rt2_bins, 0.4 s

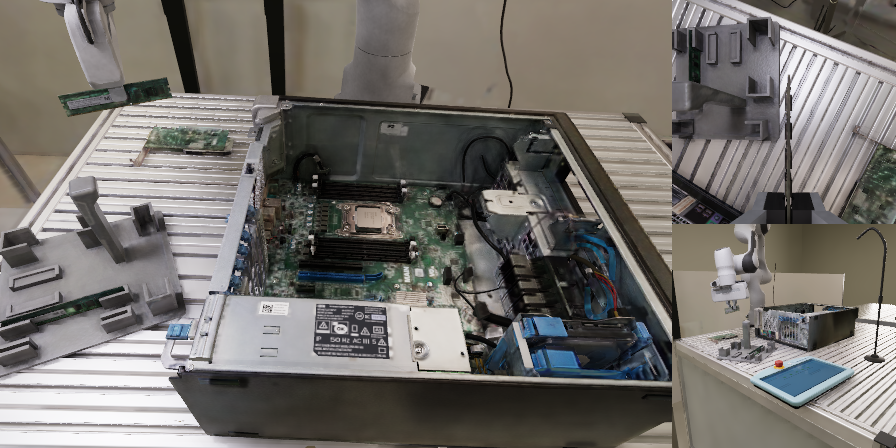R 395 -254 197, 8 9 -99, -68 -73 -12, 3. Camera 750 189 478, -65 -22 -73, -38 93 5

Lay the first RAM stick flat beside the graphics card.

0 128 114 87 137 120 127 255
